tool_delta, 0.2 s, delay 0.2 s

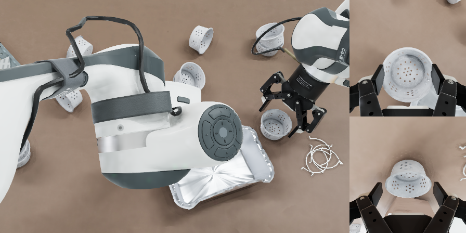R 295 834 446, -31 90 -29, 67 0 -74, 88. L -14 735 344, -29 88 37, 76 -2 65, 68. Camera 867, 6 88 48, 100 -7 0

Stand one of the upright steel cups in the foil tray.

R500500500500500500500 L438549477517493472459
